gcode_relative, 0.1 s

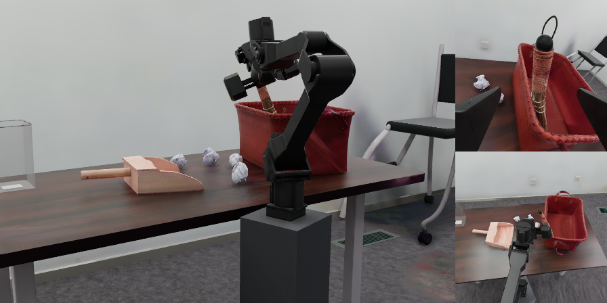R 224 -214 260, 59 -75 -29, -65 -66 37, 86. Camera -568 901 338, 62 -76 -19, -78 -63 0

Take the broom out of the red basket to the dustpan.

G91 G1 X3.1 Y-4.1 Z-0.1 A-0.3 B-0.4 C-0.4 S86.0
